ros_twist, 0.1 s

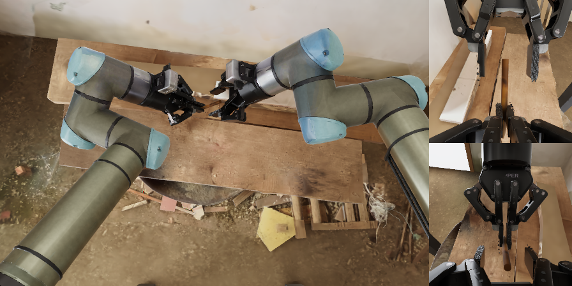R 638 26 237, 0 64 -77, 100 1 0, 54. L 640 71 197, 0 -71 -71, -100 0 1, 7. Camera 336 25 973, 26 0 -97, 0 -100 0

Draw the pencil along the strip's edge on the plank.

right_twist: {linear: {x: 0.002, y: 0.015, z: -0.019}, angular: {x: 0.00, y: 0.04, z: 0.00}}
right_gripper: {position: 0.021}
left_twist: {linear: {x: 0.000, y: 0.000, z: 0.000}, angular: {x: 0.00, y: 0.00, z: 0.00}}
left_gripper: {position: 0.000}
